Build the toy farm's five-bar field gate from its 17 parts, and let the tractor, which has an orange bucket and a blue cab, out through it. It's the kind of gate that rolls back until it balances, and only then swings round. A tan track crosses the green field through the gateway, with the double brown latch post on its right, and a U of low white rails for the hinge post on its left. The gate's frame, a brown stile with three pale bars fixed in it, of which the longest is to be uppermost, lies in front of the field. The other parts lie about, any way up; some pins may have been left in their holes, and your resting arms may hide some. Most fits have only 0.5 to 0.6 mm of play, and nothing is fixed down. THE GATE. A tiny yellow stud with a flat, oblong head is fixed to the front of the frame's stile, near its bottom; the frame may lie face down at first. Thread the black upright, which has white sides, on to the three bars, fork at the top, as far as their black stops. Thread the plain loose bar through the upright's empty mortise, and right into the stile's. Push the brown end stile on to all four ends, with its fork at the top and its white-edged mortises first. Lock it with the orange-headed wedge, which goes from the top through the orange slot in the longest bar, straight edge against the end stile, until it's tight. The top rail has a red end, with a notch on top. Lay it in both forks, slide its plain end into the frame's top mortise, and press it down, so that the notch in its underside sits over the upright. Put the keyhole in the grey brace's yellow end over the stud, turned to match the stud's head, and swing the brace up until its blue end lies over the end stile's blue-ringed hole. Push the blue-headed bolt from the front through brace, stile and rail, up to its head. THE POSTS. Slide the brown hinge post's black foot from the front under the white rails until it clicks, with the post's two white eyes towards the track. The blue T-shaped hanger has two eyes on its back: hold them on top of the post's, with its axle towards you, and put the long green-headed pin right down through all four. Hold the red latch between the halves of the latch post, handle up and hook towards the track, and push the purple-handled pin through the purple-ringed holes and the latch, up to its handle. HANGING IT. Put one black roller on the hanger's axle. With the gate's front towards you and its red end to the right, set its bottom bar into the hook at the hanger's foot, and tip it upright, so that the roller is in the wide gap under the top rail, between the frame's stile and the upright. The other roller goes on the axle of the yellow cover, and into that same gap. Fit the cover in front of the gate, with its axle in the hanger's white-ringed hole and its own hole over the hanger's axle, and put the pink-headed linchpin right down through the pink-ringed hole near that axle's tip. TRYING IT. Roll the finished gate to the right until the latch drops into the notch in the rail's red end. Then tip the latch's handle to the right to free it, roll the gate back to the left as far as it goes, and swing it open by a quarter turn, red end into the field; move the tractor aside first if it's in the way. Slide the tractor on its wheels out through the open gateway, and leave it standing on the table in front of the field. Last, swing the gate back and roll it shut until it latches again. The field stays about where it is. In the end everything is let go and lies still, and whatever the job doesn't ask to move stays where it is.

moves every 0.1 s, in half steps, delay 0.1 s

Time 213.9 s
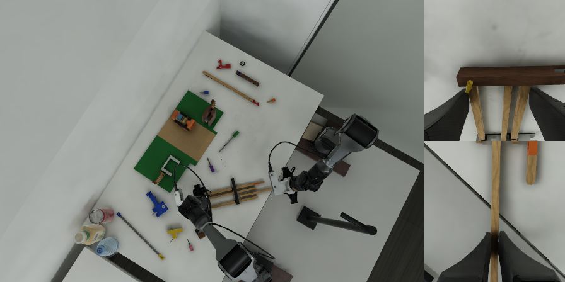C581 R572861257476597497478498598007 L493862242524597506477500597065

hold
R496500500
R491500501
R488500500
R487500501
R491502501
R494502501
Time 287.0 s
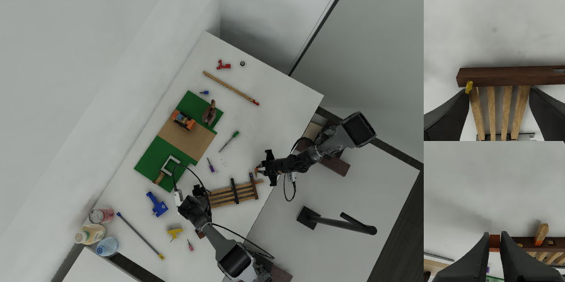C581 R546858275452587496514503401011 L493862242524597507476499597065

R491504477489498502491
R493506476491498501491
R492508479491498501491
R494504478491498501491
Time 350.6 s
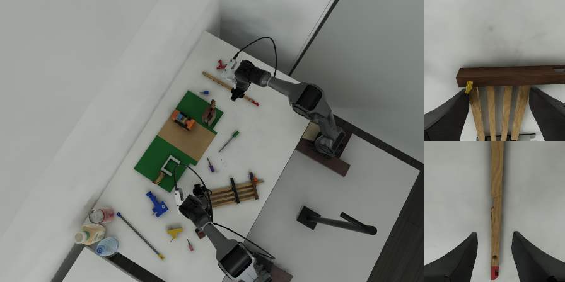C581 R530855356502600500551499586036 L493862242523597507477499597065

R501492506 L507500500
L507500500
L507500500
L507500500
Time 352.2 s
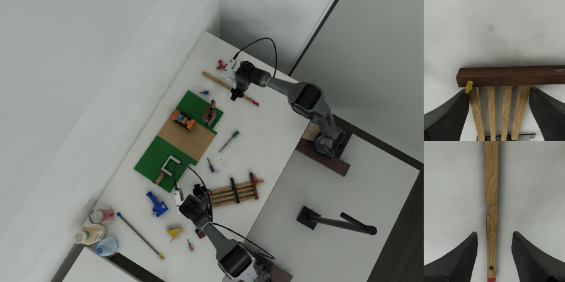C581 R530859358501600502551498586036 L493862242523597507477499597065

R494526490 L507500500
R494520490 L507500500
R494516490 L507500500
R494516490 L507500500
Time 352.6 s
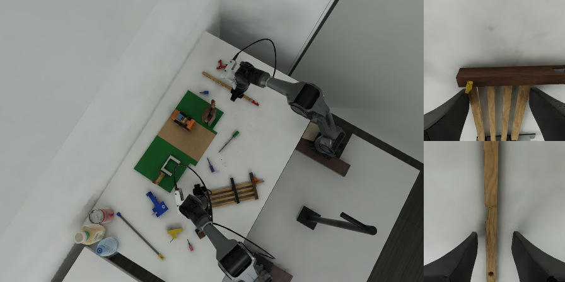C581 R529861358501600502551498586036 L493862242523597507477499597065

R497512490498496501464 L507500500
R499508494498498501464 L507500500
R498504497500498500480 L507500500
R499500498500500500490 L507500500
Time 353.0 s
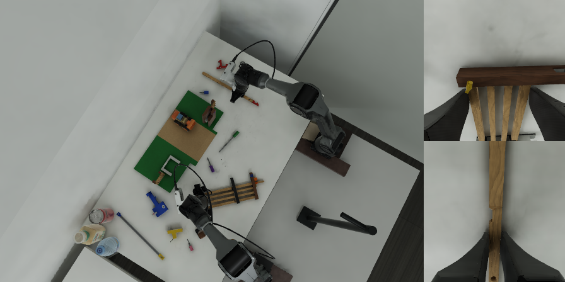C581 R529863357501600501550499587011 L493862242523597507477499597065

R500500500500500500490 L507500500
R500500500500500500490 L507500500
L507500500
L507500500
L507500500
L507500500
L507500500
L507500500
L507500500
L507500500
L507500500
L507500500
L507500500
L507500500
L507500500
R504480500 L507500500
R509460499499502498490 L507500500
R523432484500500500490 L507500500
R535406468502498503490 L507500500
R552396446504494507490 L507500500
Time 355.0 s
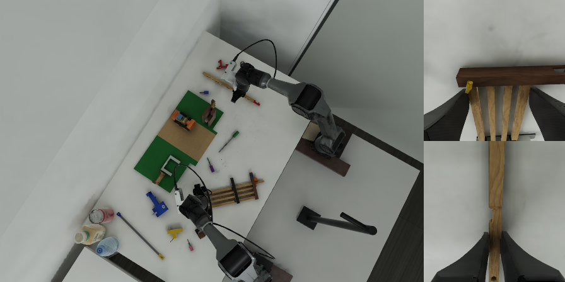C581 R531858356500600501550499587011 L493862242523597507477499597065

R567398428504492507490 L507500500
R564420423504490507490 L507500500
R554440426504490507490 L507500500
R547454430504488507490 L507500500
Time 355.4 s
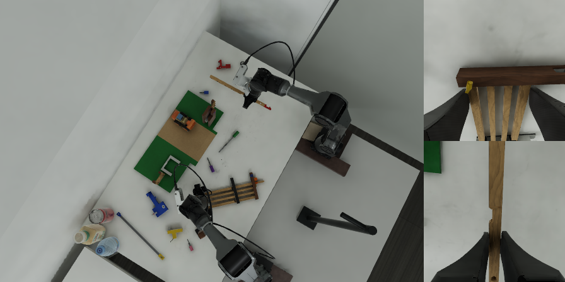C581 R540842345495600504546498589011 L493862242523597507477499597065

R529474455502492503490 L507500500
R525480453502490503490 L507500500
R527484443501488502490 L507500500
R534484431501486502490 L507500500
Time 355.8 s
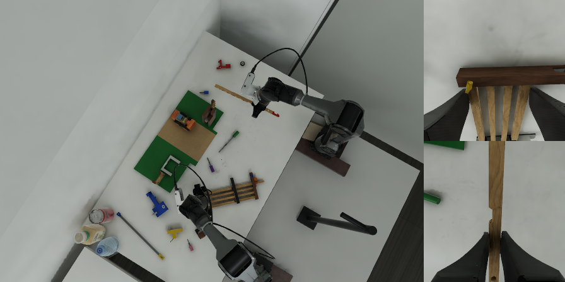C581 R546836335492599506540498592011 L493862242523597507477499597065

R522490447501490502490 L507500500
R521494446500486500490 L507500500
R524498437501482497490 L507500500
R526498434500478496490 L507500500
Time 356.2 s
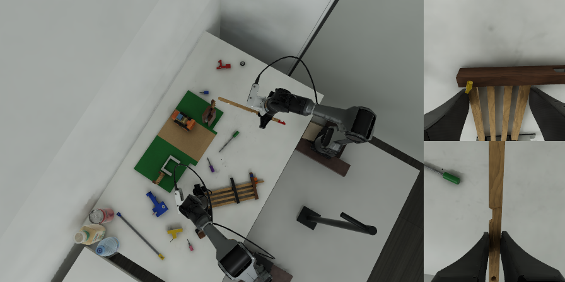C581 R550833325488599506531498595011 L493862242523597507477499597065

R524502426500474496490 L507500500
R522506422500472496490 L507500500
R517508427501472495490 L507500500
R510512427500472493490 L507500500
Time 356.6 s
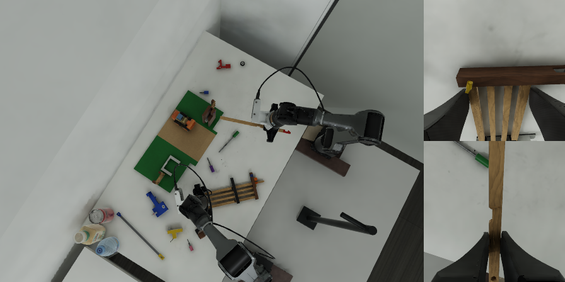C581 R554832312487599503515499599011 L493862242523597507477499597065

R503514426501470490490 L507500500
R500516433501472490490 L507500500
R488522435503472489490 L507500500
R473528435503474489490 L507500500
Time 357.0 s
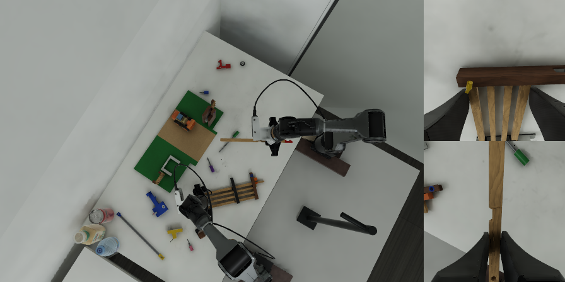C581 R554833299487599501497499600011 L493862242523597507477499597065

R459532431503474489490 L507500500
R464524454503484494490 L507500500
R454532462503488494490 L507500500
R444540461503490494490 L507500500
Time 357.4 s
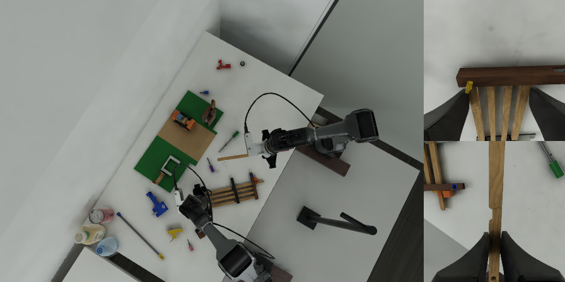C581 R551836289492600499483499598011 L493862242523597507477499597065

R434550455505490492490 L507500500
R450538467504492495490 L507500500
R451544471504496495490 L507500500
R447550473503496494490 L507500500
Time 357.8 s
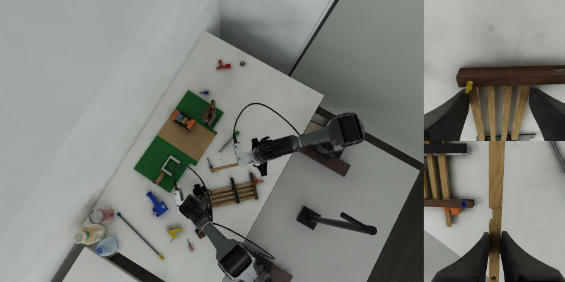C581 R544842282496600500477499597011 L493862242523597507477499597065

R451548476503498494490 L507500500
R455550478504498495490 L507500500
R461548481 L507500500
R470536488 L507500500
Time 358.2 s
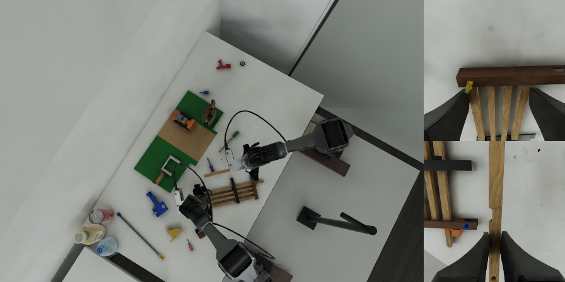C581 R537850278500600501475499597011 L493862242523597507477499597065

R474532492503500498490 L507500500
R475528494 L507500500
R481520495 L507500500
R485520495 L507500500
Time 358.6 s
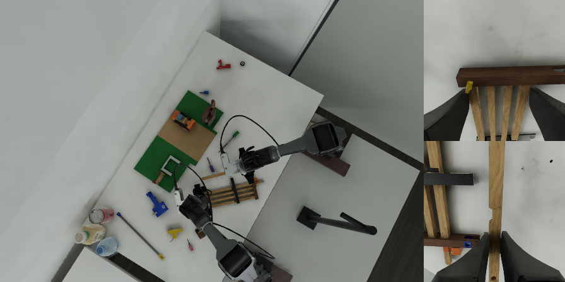C581 R534855276501600501474499597011 L493862242523597507477499597065

R488518495 L507500500
R487516498 L507500500
R490514499 L507500500
R492512498 L507500500
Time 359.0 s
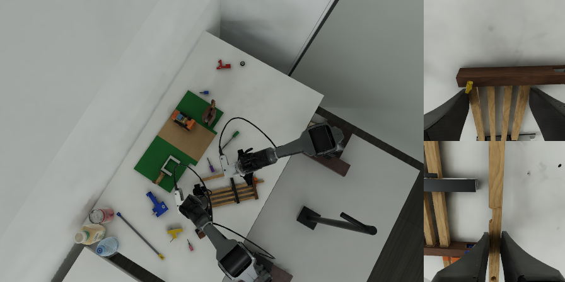C581 R534858275501600502474499597011 L493862242523597507477499597065

R494514497 L507500500
R495516499 L507500500
R496518498 L507500500
R499518498 L507500500
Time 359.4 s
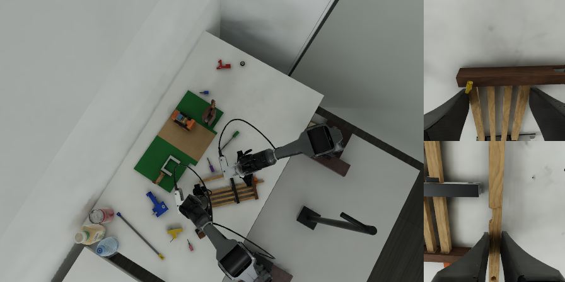C581 R533859273500600501474499597011 L493862242523597507477499597065

R500514500 L507500500
R500510504 L507500500
R500508507 L507500500
R500506507 L507500500
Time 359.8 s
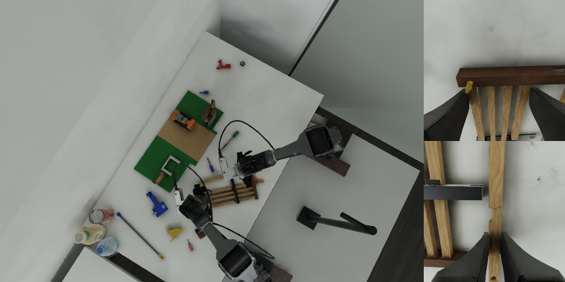C581 R533861273500600501474499597011 L493862242523597507477499597065

R500506507 L507500500
R500506507 L507500500
R499506505 L507500500
R499504503 L507500500
L507500500
L507500500
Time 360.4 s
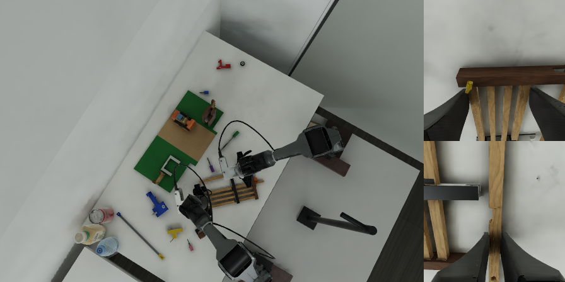C581 R533862273501600503475498597011 L493862242523597507477499597065

L507500500
L507500500
L507500500
R500500496 L507500500
R500500493 L507500500
R503500489 L507500500
R501500486 L507500500
R500500488 L507500500
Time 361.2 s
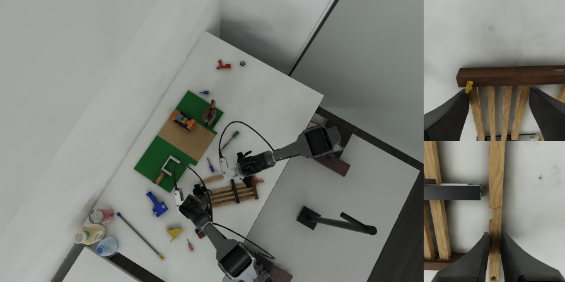C581 R533862272501600503475498597011 L493862242523597507477499597065

R499500494 L507500500
R498498497 L507500500
R498498497 L507500500
R498496497 L507500500
R496496498 L507500500
R497498499 L507500500
R497496499 L507500500
L507500500
L507500500
L507500500
L507500500
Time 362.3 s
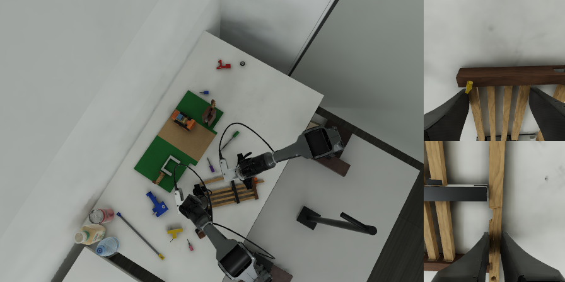C581 R533862271501600503475497597011 L493862242523597507477499597065

L507500500
R501500497 L507500500
R501500495 L507500500
R502500492 L507500500
R504500491 L507500500
R504500491 L507500500
R503500494 L507500500
R501500495 L507500500
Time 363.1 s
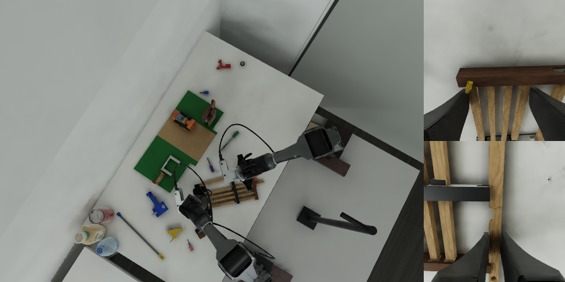C581 R534862271501600503474497597011 L493862242523597507477499597065

R501500495 L507500500
R502500496 L507500500
L507500500
L507500500
